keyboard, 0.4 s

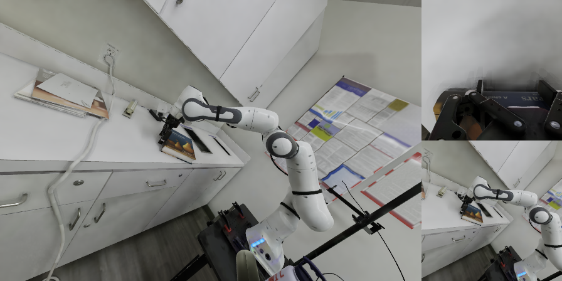R -83 367 704, -2 100 0, -33 -1 94, 88. Camera 374, 20 26 94, 79 -61 0

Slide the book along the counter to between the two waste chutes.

> d56 r1 w19 q9
